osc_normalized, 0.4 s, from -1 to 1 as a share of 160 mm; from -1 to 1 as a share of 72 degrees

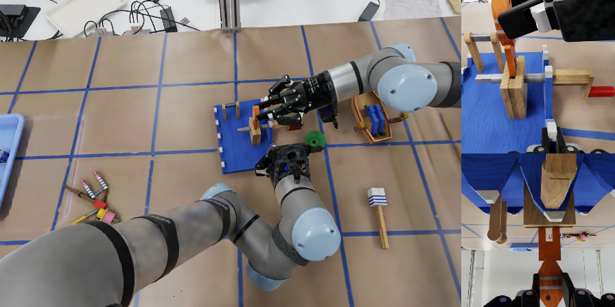R 588 -68 139, -12 93 -35, -99 -12 0, 26. L 521 -104 46, 78 9 -61, 12 -99 0, 10. Camera 226 -16 698, 41 4 -91, -2 -100 -5

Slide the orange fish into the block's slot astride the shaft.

[-0.001, 0.000, -0.024, 0.000, 0.000, 0.000, 0.99, 0.000, 0.000, 0.000, 0.000, 0.000, 0.000, 1.00]
